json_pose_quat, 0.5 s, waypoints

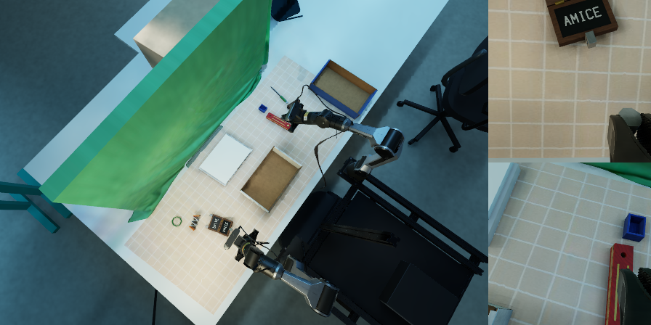R 448 -237 163, 70 17 -70, 29 -95 6, 6. L 238 333 148, 23 -2 -97, 7 -100 4, 14. Camera 319 238 1218, 13 -16 -98, -78 -63 0
{"right": {"position": [0.448, -0.237, 0.163], "rotation": [0.030, -0.909, -0.150, -0.388], "gripper": 0.006}, "left": {"position": [0.238, 0.333, 0.148], "rotation": [0.016, 0.993, 0.036, 0.115], "gripper": 0.014}}

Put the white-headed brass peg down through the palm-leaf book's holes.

{"right": {"position": [0.445, -0.265, 0.093], "rotation": [0.028, -0.949, -0.086, -0.302], "gripper": 0.044}, "left": {"position": [0.238, 0.333, 0.088], "rotation": [0.015, 0.998, 0.061, -0.001], "gripper": 0.000}}
